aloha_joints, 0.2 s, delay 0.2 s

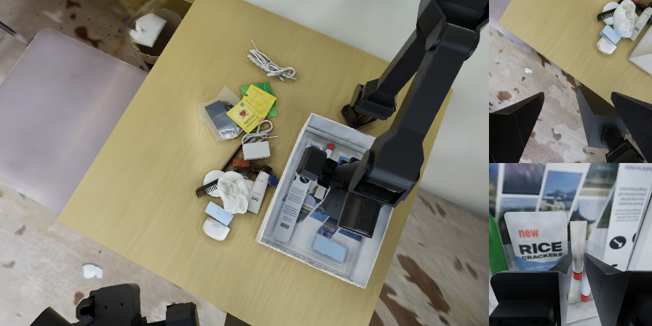R joints 46 81 50 -62 12 3, 21 -127 74, 21 -4 -98, 98 2 21, 15. L joints 49 79 83 -83 9 40, 235 239 223, 13 -20 -97, -83 -56 0, 86. Camera 140 68 774, 9 -21 -97, -91 -41 0
[0.852, 1.376, 1.443, -1.454, 0.162, 0.690, 1.00, 0.804, 1.417, 0.872, -1.085, 0.204, 0.058, 0.17]

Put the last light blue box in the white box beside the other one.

[0.823, 1.378, 1.424, -1.431, 0.158, 0.685, 1.00, 0.799, 1.401, 0.902, -1.127, 0.204, 0.054, 0.22]
